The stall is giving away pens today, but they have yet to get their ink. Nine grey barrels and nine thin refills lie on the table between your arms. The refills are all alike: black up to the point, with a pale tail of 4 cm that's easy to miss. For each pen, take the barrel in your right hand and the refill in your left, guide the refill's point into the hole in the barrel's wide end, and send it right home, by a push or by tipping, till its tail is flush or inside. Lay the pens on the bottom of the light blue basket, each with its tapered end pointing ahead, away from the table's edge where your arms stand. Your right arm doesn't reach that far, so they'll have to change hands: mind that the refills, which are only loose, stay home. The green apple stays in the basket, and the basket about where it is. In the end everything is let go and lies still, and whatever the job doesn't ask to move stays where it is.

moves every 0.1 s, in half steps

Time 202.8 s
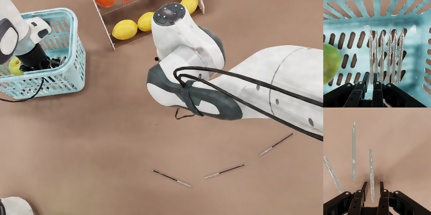C566 R490711352501600499575498433028e566595274 L380707367500600491600500503016e370553295

R497514507 L501382498
R496514509 L500336496
R495514511 L500302496
R495514511 L502284496
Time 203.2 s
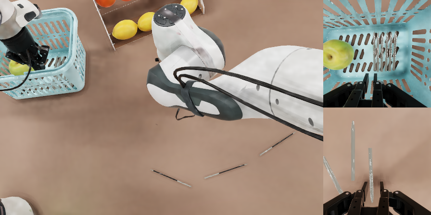C566 R490712351501600498575498434028e566596274 L379691367499600491600501503016e369548283

R495514511 L519292473
R495512511 L533310451502500496500
R495512511 L563362404504500495500
R495512511 L588408364507500494500
